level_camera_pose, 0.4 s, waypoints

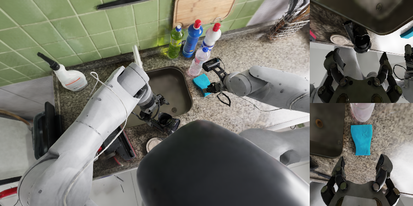R 279 724 288, -16 94 30, 89 0 46, 97. L 17 677 144, 37 90 -22, 68 -10 73, 108. Camera 956, 0 96 27, 100 0 0
R570681322484594530589500546097 L504669286537590478568490573108

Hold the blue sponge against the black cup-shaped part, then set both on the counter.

R569697325484594530589500546098 L513688282538590478568489573107
